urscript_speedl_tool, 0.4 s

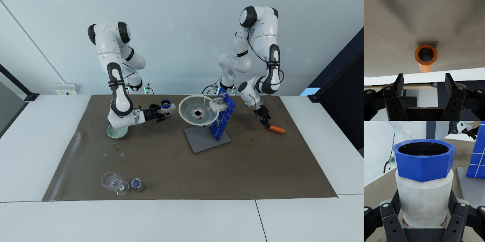R -86 737 621, 86 20 46, 47 0 -88, 66. L 618 805 587, 71 65 -29, 37 1 93, 69. Camera 878, 2 81 59, 100 -2 0

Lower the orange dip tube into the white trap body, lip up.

speedl(in_tool([0.000, 0.000, 0.000, 0.00, 0.00, 0.00]), a=5) # right
rq_move(178) # right
speedl(in_tool([0.025, 0.001, 0.047, 0.00, 0.00, 0.00]), a=5) # left
rq_move(56) # left
